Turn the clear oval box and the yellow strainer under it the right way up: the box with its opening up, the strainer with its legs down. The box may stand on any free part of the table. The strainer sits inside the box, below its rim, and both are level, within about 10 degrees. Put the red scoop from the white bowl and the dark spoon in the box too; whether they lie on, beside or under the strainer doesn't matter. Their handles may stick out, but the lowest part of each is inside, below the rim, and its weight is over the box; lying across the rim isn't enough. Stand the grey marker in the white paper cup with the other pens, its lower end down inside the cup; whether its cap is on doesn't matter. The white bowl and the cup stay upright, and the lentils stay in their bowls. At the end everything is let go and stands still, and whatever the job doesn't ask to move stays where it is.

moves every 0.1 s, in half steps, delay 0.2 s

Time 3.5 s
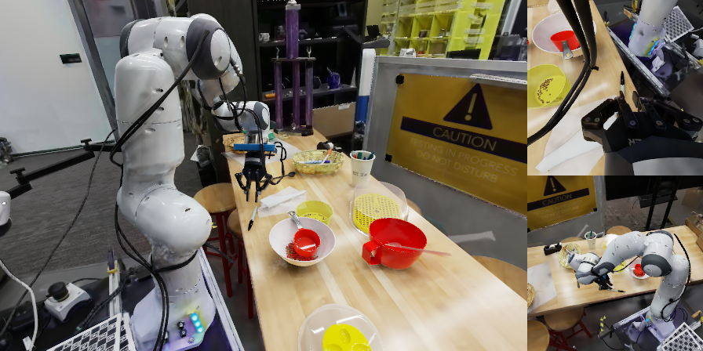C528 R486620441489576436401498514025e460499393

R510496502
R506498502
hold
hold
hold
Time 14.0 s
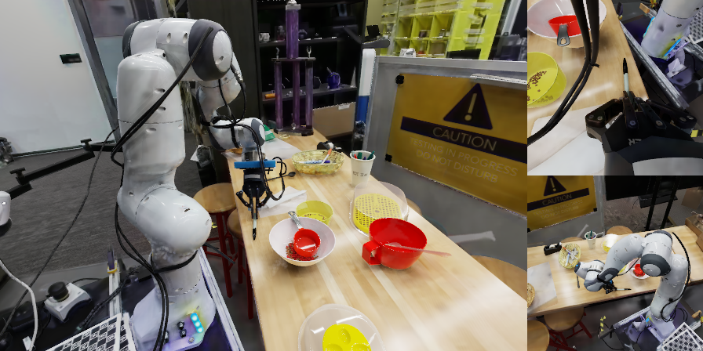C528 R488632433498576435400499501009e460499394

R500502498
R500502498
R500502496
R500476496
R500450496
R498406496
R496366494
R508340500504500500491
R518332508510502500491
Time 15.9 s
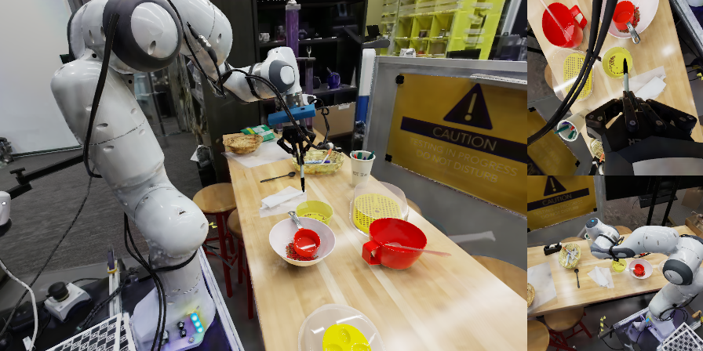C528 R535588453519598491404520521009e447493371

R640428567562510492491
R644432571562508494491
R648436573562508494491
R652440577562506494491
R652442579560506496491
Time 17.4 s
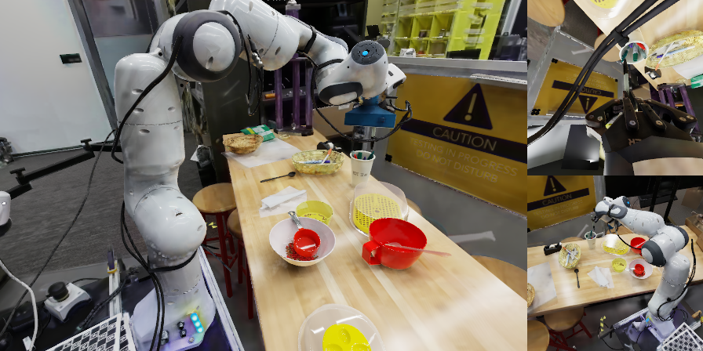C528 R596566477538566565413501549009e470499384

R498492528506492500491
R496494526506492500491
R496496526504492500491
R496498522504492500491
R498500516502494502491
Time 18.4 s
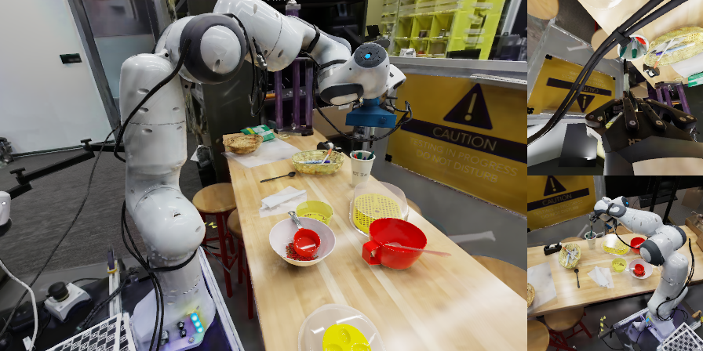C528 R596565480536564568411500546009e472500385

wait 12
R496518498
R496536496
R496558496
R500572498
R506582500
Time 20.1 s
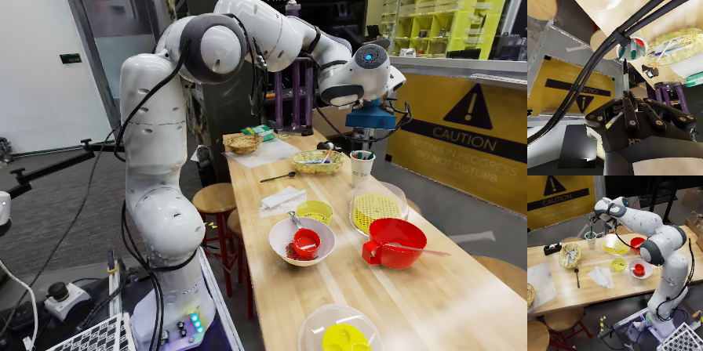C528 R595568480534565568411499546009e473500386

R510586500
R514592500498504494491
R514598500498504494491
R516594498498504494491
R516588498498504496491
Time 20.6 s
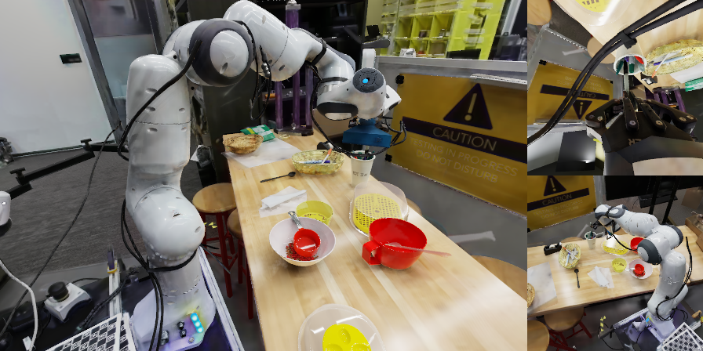C528 R594583480533565569411498545009e476502388

R516576496498504496491
R516566496498504496491
R516548498500504496491
R516538498500504494491
R516522498500506494491
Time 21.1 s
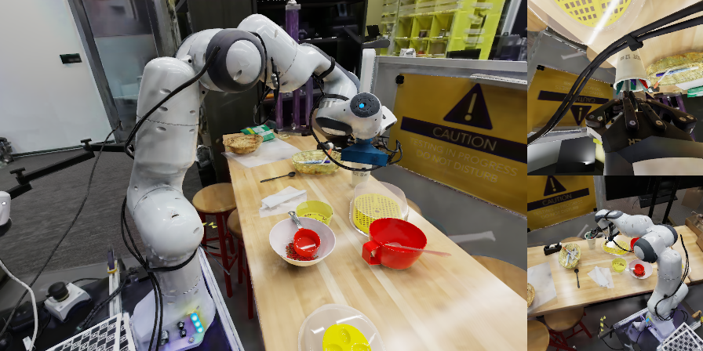C528 R593596480533565569411498545009e480505391

R518514498498506494491
R516508500498504496514
R516506500498504496513
R516506500498504496513
R516506498498504496512
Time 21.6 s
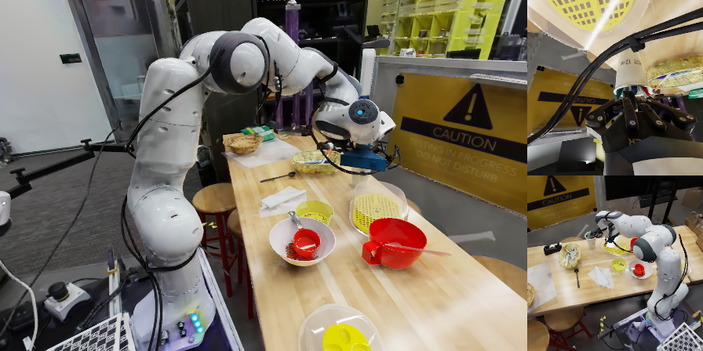C528 R593598480533564569411498545010e481506392

R514508500
R512508502
R510506502
R506502502
hold
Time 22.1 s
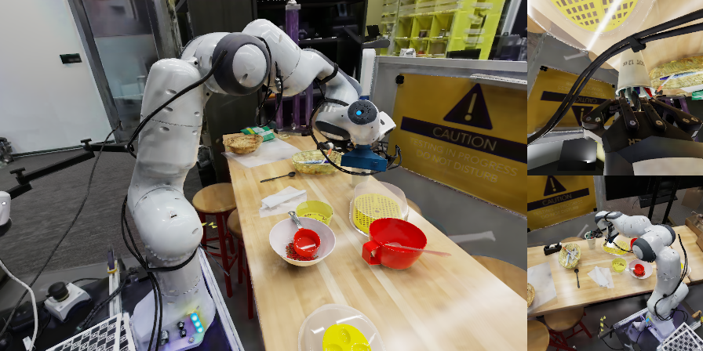C528 R595599480535565568411500546022e482506392

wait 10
R492482486
R486464474
R480440454500502504500
R472420438500502508500
R482424424500512528500
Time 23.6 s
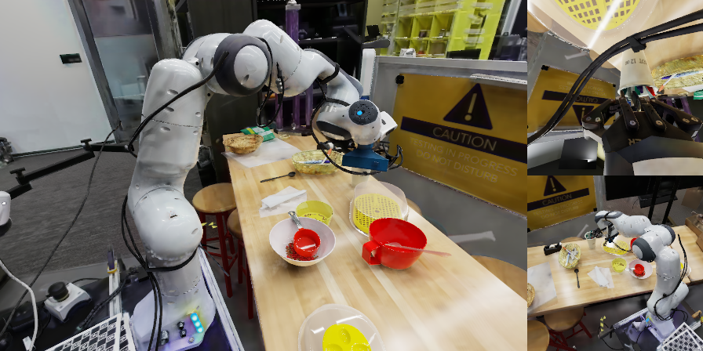C528 R597597479537564567412501547022e481506391

R490436416502518548500
R510464406500530570500
R528490396498538584500
R544514394494548592500
R558530396490552592500
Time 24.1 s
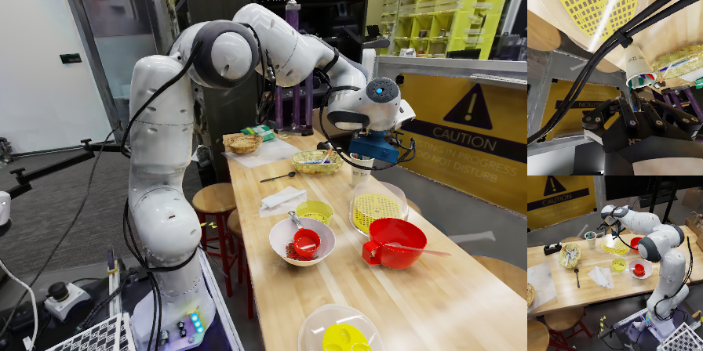C528 R600587464528572563421479558022e480503386

R568552402484556592478
R576570406480556592478
R578588410474558588480
R580600410470556584490
R568604426470548570500
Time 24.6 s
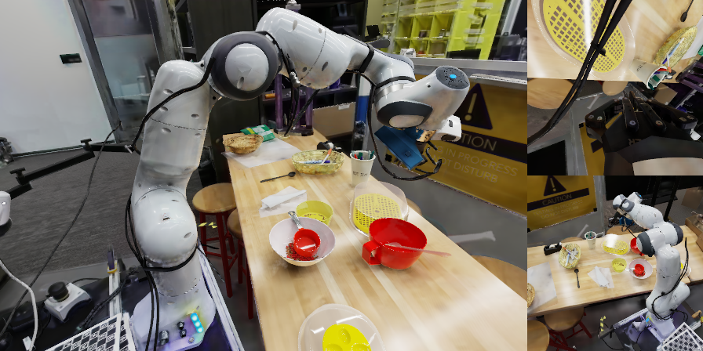C528 R610595443503583555465449579001e493512385

R556602442472538558500
R538582466478526540500
R522560482482516526500
R508534492484508516500
R498516496486506512500
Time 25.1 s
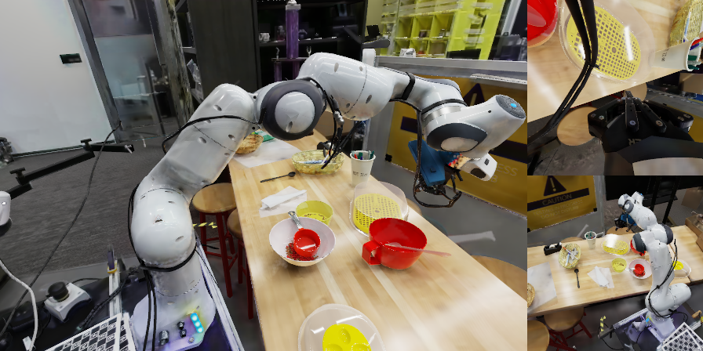C528 R620614433487587548499451587000e511530386

R492500494488504510500
R490494490488504508500
R488492490488504508500
R486492490488504508500
R486492488488504508500
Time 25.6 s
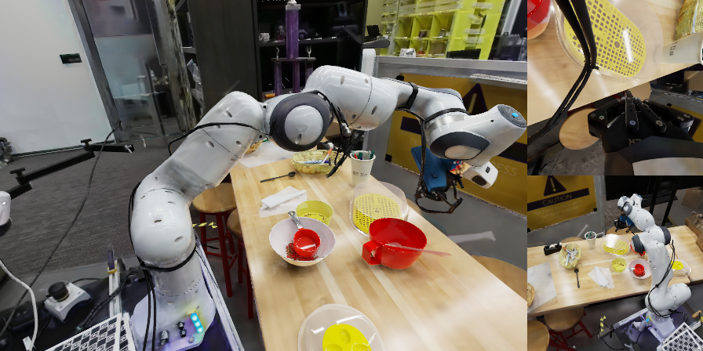C528 R621617434487587548500452588000e514535387

R486494488488504508500
R488494492490502508500
R490494496494502506500
R494498500
R498502500
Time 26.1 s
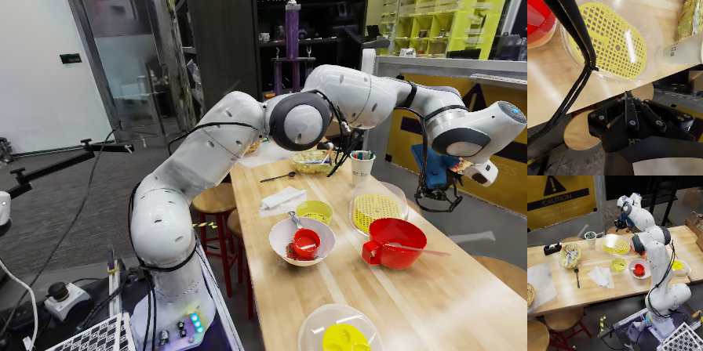C528 R620616432484588544503456590000e514535387

hold
hold
hold
hold
hold
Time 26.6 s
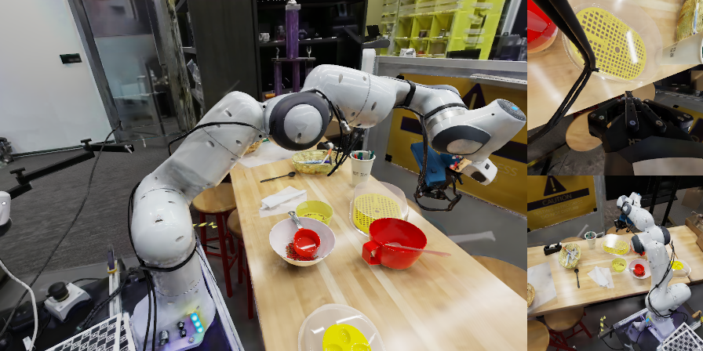C528 R619616432484589543504457590000e514535387

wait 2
R498520500
R494542500
R490562502500496500500
R486576506
R482562518502494498500
R476542528504492496500
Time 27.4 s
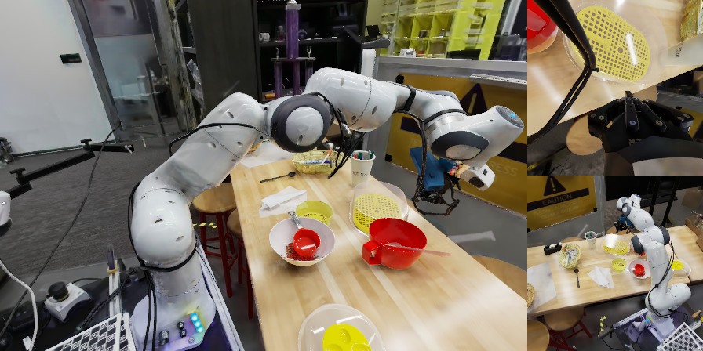C528 R618622432481589542504458591000e514537388

R474518538504488494500
R474502544506484492500
R474496544506480492500
R472494542506476494500
R468494540504474494500
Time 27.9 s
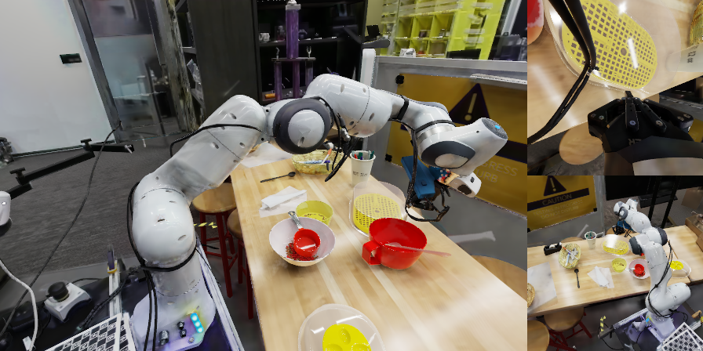C528 R614628437479589541498458591000e514538390

R466492538504474496500
R462490538504472496500
R460490538504470498500
R458488536504470498500
R458490534502470500500
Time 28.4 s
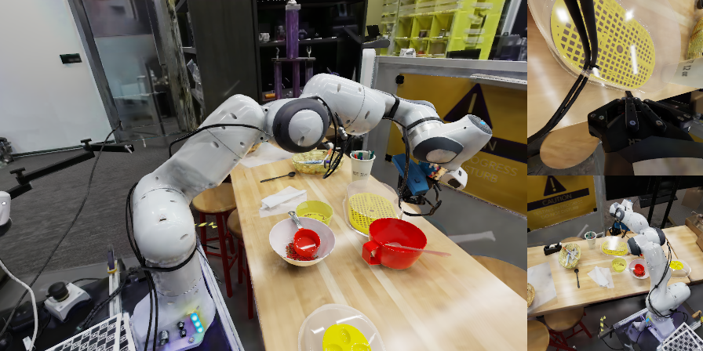C528 R610628445475589538484457589000e513539393

R458490534502470500500
R456492534504468500500
R462494528504472498500
R468496522504476498500
R476496512502482500500
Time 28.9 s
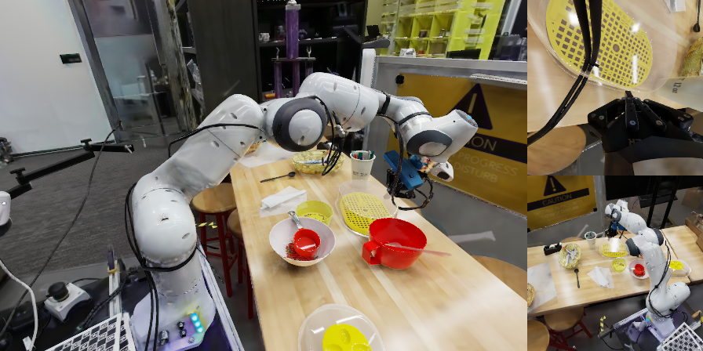C528 R603628451469589534470457585000e512539395

R482496506502486500500
R488494502504490500500
R490496500504492500500
R492496500504494500500
R492496500504494500500
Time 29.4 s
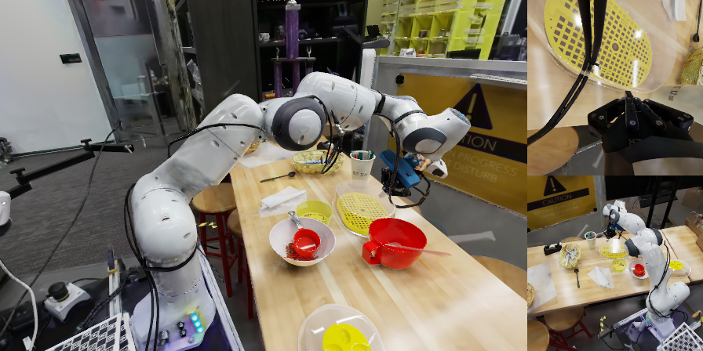C528 R601628452467589532466458584000e512539396

R492496500
R494496500
R494494500
R496494498
R496494498
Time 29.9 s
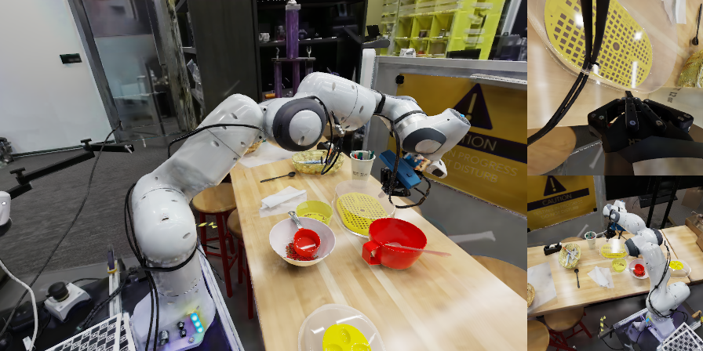C528 R600628452467589532463457582000e512539396

R496496498
R496498498
hold
hold
hold
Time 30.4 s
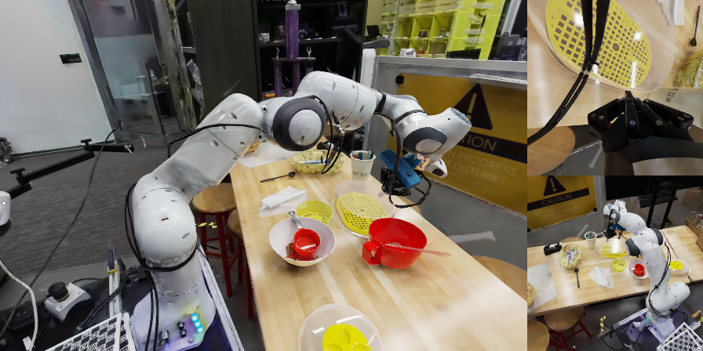C528 R600627452466588532463456582000e512538396

hold
hold
hold
R502502502
R504502502
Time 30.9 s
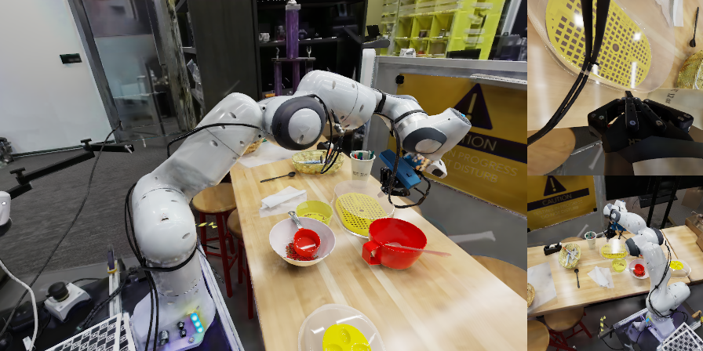C528 R599627452466588532464456582000e511537396

R490500506500496500500
R478500510500494500500
R466500514500490500500
R458500514498490500500
R458500514498490498500
R460500512498490498500
R468500508500490498500
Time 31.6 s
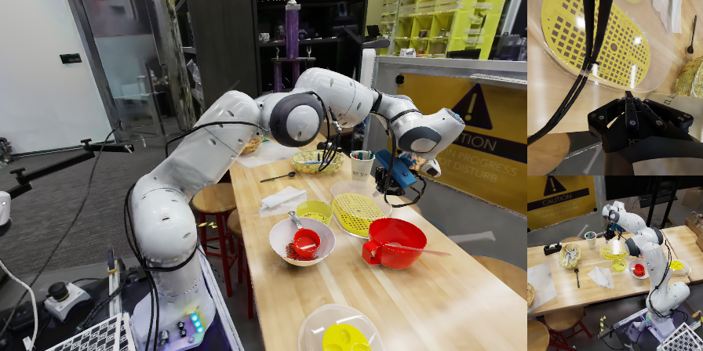C528 R594627454463588530460456580000e510535397

R474500504500492498500
R488500502
hold
hold
R506502500
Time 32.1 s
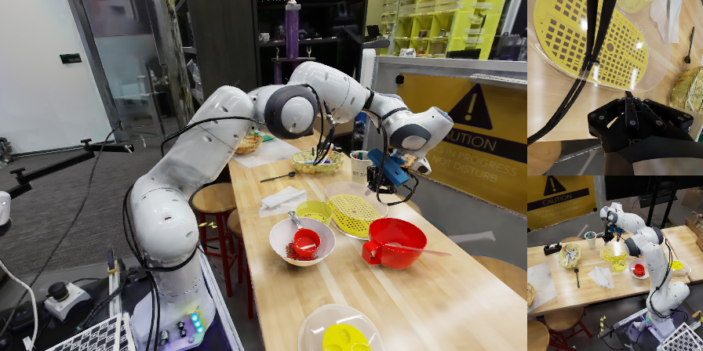C528 R589627455462588528455456578000e507532398

R506502500
R506502502
R506500502
R504500502
hold
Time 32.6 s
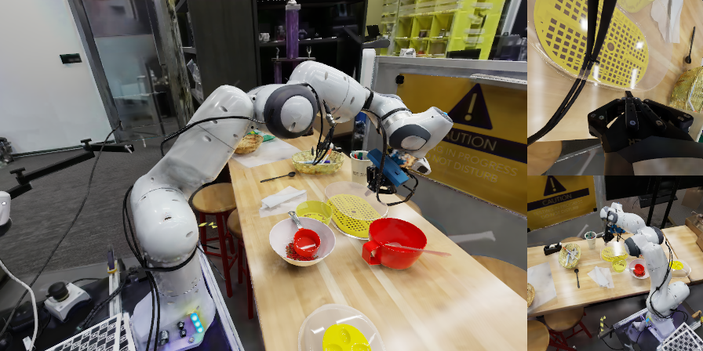C528 R589627455462588528455456578000e507532398

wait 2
R514488508
R528476516
R532446518
R530422518
R522408510
R516402502496504504500
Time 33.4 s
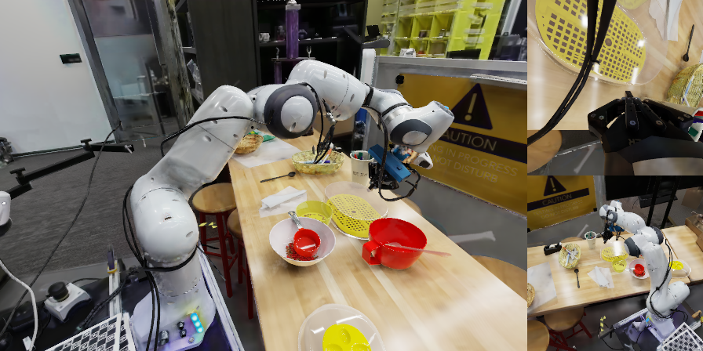C528 R592621458464589529453456577000e507531397

R488426478492510500500
R460448456488514496500
R428478442478532494540
R408498440472548492540
R398516452464566490540
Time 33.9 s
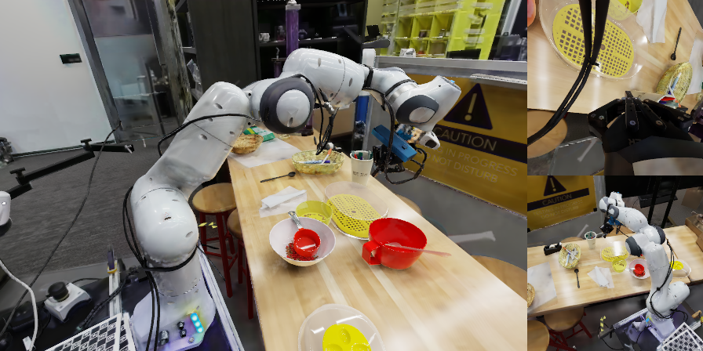C528 R593608455469591527455461581002e502525396

R394526462460580490540
R400530476458590490540
R412532488460596490540
R426526502464600488536
R438520512468602488527
